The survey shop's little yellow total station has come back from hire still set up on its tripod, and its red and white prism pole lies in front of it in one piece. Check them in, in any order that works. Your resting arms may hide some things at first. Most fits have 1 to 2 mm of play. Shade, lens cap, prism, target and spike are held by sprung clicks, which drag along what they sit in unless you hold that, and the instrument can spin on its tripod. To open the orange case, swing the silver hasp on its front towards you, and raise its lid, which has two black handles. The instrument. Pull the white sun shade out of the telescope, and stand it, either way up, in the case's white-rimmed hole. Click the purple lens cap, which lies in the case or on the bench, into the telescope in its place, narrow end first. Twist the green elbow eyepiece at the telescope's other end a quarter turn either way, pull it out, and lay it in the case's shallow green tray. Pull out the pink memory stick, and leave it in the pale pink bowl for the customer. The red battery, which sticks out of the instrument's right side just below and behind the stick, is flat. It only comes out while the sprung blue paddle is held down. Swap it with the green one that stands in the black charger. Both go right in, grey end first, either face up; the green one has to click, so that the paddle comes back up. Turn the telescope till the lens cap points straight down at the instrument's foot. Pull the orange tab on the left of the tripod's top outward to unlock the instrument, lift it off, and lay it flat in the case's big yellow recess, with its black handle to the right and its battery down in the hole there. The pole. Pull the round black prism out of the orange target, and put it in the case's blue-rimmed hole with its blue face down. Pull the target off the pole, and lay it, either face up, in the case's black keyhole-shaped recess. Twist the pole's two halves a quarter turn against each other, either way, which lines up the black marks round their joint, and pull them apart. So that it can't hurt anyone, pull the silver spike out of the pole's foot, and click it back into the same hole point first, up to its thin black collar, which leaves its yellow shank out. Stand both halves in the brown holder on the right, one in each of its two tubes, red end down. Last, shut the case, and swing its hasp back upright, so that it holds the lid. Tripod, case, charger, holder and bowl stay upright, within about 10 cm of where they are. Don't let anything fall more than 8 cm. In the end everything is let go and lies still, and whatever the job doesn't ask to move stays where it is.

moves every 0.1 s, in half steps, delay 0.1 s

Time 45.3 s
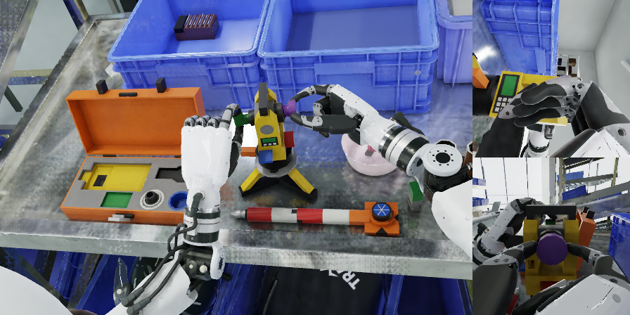C546 R495635399401490505505498600030e556642301 L471637400572506570499400509031e399673315

R496504500
R496504500
hold
hold
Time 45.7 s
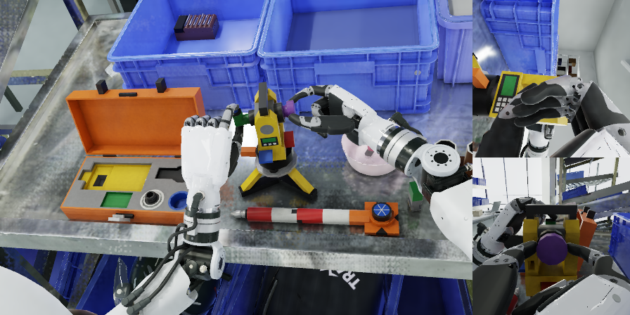C546 R494635399401490505505498600030e556642301 L471637400571506570499400509031e399673315

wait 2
R496500500
R490500500
R486500501
R484502499
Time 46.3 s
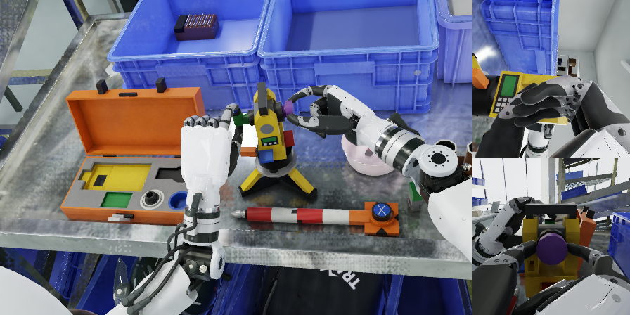C546 R494635400401490506506498600030e555642302 L471637400571506570499400509031e399673315

R488502499
R494500498
R496500498
R496500498
R500500498
R502500498
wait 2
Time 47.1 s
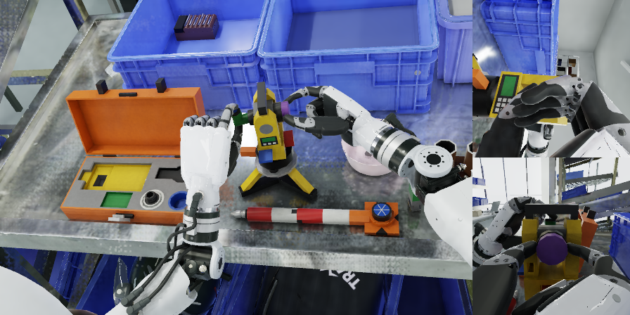C546 R492635400401490505505498600030e555642302 L471637400571506570499400509031e399673315

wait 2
R502500500500500500540
R502500500500500502540
R502500500500500502540
R502500502500500500523
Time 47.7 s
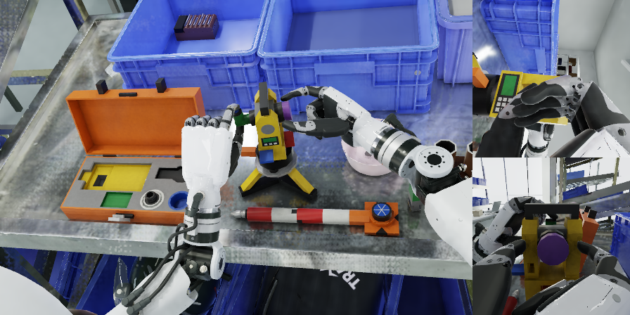C546 R492636399401490505505498600058e555642302 L471637400572506569499400509031e399673315

R500498502500500500514
R500498502500500500506
hold
hold
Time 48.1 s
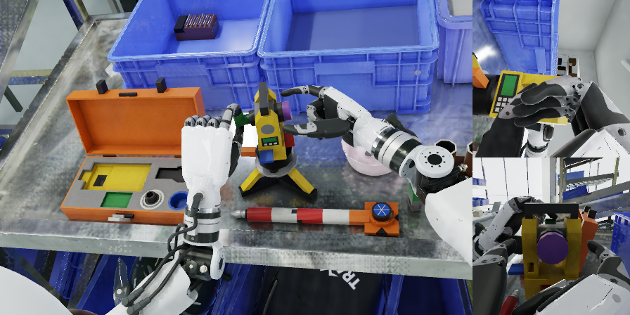C546 R493636400401490505505498600073e555642302 L471637400572506570499400509031e399673315

hold
R492502500500500490500
R484504501499498478500
R482498501501498474500
R484494503503498474500
R484496503501498474500
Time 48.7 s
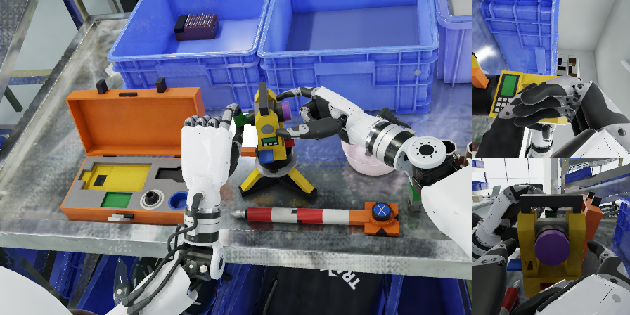C546 R489638400400505503503499600073e555638303 L471637400572506570499400509031e399673315

R484494503501498474500
R490492502501498484500
R496490502
R500498500502500498460
